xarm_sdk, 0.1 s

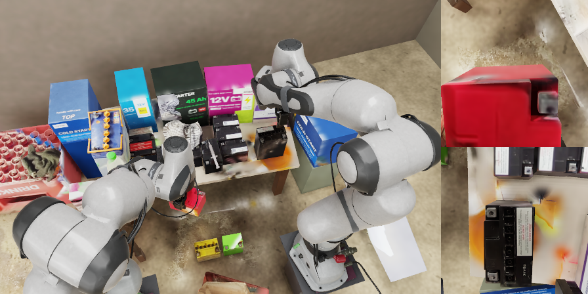R 440 -344 595, -1 0 -100, 100 -9 -1, 88. L 276 50 471, -3 0 -100, 81 -59 -2, 71. Camera -267 81 1669, 51 -15 -85, -29 -96 0
right.set_servo_cartesian([439.9, -343.9, 594.5, -179.7, 0.1, 84.8])
right.set_gripper_position(850)
left.set_servo_cartesian([275.5, 49.7, 471.3, -178.6, 0.7, 53.8])
left.set_gripper_position(681)

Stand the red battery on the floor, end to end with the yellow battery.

right.set_servo_cartesian([439.9, -344.1, 594.5, -179.6, 0.1, 84.8])
left.set_servo_cartesian([251.9, 74.1, 458.7, -180.1, -0.4, 40.8])
left.set_gripper_position(289)
